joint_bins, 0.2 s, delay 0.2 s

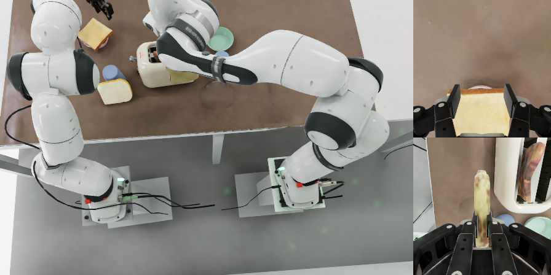R joints 24 -1 27 -103 -1 103 -41, 344 36 257, 0 -2 -100, 100 7 0, 14. L joints -24 30 21 -85 -10 113 42, 695 363 93, -1 0 -100, -65 -76 0, 60. Camera -178 -26 1145, 27 -1 -96, -7 -100 -1

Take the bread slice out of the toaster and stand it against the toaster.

128 128 129 118 128 137 129 38 128 128 128 128 128 128 128 175
